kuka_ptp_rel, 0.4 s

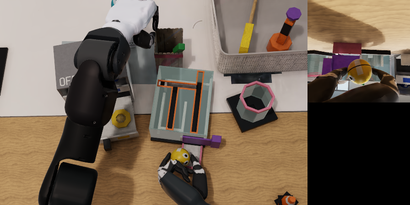R joints -39 -28 78 -17 -129 0 35, 402 -6 49, 89 -11 -44, 11 99 -4, 43, tips -17 88 169, -16 152 178, -33 104 137, -39 104 115, -53 104 115. L joints -66 5 -7 33 68 8 -47, 637 46 195, -1 -52 -85, 94 -29 16, 4, tips 42 115 145, 40 151 143, 50 117 106, 63 116 91, 86 113 82. Camera 192 -1 876, 38 6 -92, 2 -100 -6

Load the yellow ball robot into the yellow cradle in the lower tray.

R: PTP_REL {A1 -2.21, A2 5.82, A3 -0.25, A4 2.16, A5 2.16, A6 -3.60, A7 1.87}
R: GRIP(32.2)
L: PTP_REL {A1 4.57, A2 2.87, A3 7.66, A4 -9.49, A5 -1.36, A6 -0.96, A7 -5.41}
L: GRIP(3.2)
